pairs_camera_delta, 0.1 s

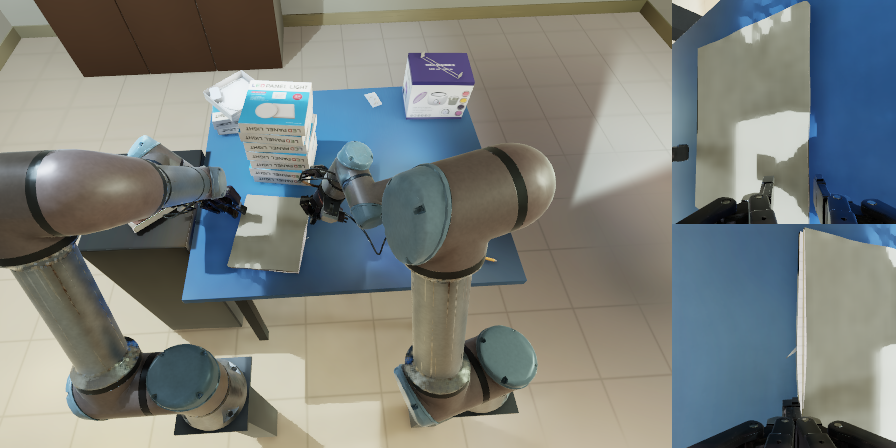R -66 -14 1128, -37 46 81, -92 -28 -26, 0. L -287 -37 1137, 62 47 62, -78 26 57, 35. Camera 974, -1 -53 -85

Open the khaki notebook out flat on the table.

R: position x=-1 y=+3 z=+4 rotation rx=-0.5 ry=+2.1 rz=-1.3 | L: position x=+1 y=+3 z=+5 grip=-1
